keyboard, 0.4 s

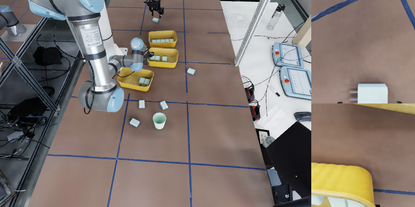R -72 961 1111, 15 82 55, -99 11 11, 8. L -2 973 1693, 0 100 0, -87 0 50, 78. Camera 1017, -1 82 57, 100 1 0

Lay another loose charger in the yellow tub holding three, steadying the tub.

R> x8 L> f16 s1 x1
